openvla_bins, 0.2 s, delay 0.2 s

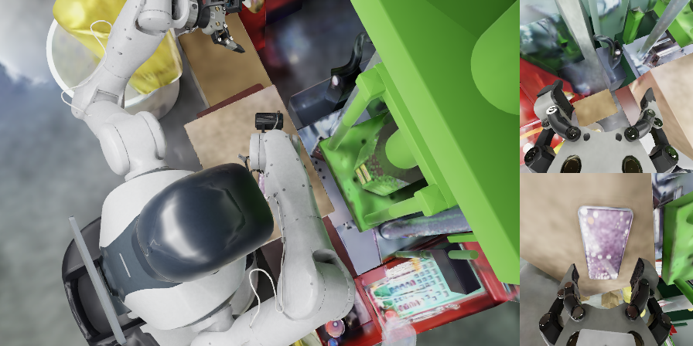R 39 -15 1323, 3 11 99, 100 0 -3, 98. L -42 -378 1331, 82 4 57, 5 99 -14, 121. Camera 1691, 0 -15 -99

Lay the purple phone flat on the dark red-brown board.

128 125 130 127 128 129 207 128 128 128 128 128 128 255
